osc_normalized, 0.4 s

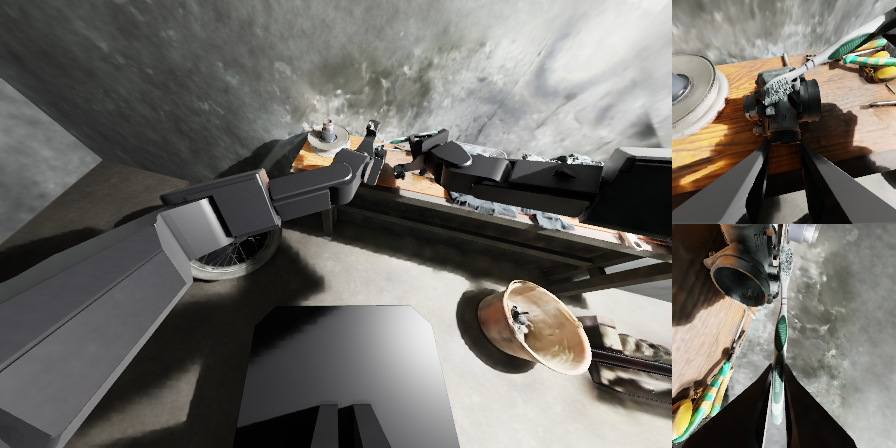R 673 -190 95, 94 29 -19, 10 31 95, 13. L 636 -67 31, 67 -33 -66, -45 -89 -1, 32. Base. Camera 216 24 424, 50 0 -86, -1 -100 0

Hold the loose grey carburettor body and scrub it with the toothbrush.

[-0.007, -0.093, 0.026, 0.010, -0.008, 0.010, 1.00, 0.000, 0.000, 0.000, 0.000, 0.000, 0.000, 1.00, 0.000, 0.000, 0.000]
